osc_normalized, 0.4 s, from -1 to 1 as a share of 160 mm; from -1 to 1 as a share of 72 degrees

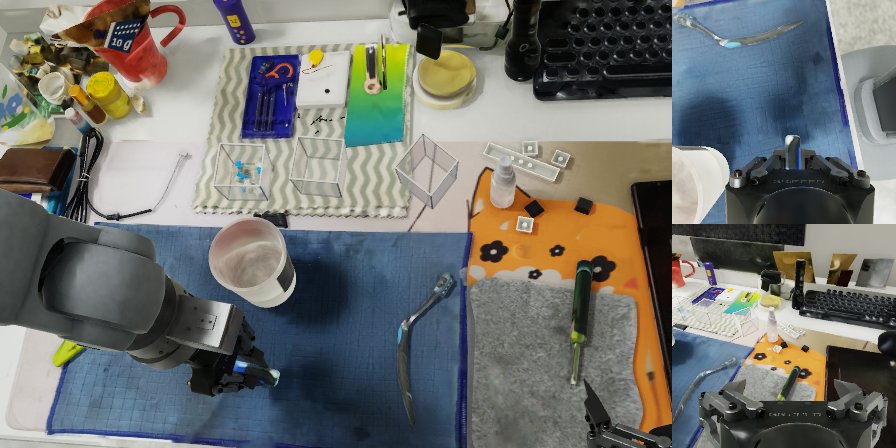R 297 -344 172, 78 23 -59, 28 -96 0, 102. L 304 42 25, -4 -20 -98, -98 19 0, 19. Camera 148 -198 855, 38 18 -91, 7 -98 -17

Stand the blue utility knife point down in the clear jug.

[0.000, 0.000, 0.000, 0.000, 0.000, 0.000, -1.00, 0.195, -0.098, 0.616, -0.147, 0.036, 0.059, 1.00]
